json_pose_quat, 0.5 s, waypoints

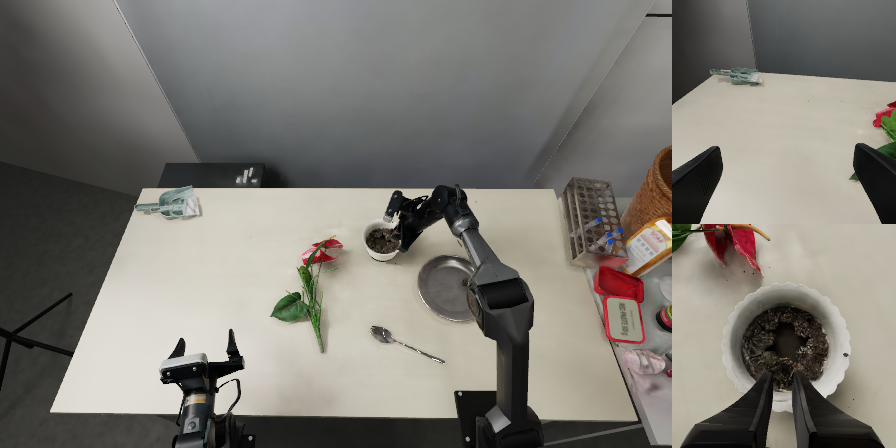R 481 -115 130, 18 40 -90, 93 -37 2, 14. L 174 327 179, 95 17 -27, 18 -98 2, 100. Camera -83 31 1001, 56 2 -83, 1 -100 -2
{"right": {"position": [0.481, -0.115, 0.130], "rotation": [0.117, -0.805, -0.548, -0.194], "gripper": 0.014}, "left": {"position": [0.174, 0.327, 0.179], "rotation": [0.047, -0.793, -0.077, -0.602], "gripper": 0.100}}

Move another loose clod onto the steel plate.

{"right": {"position": [0.421, -0.255, 0.097], "rotation": [0.070, -0.897, -0.416, -0.134], "gripper": 0.000}}
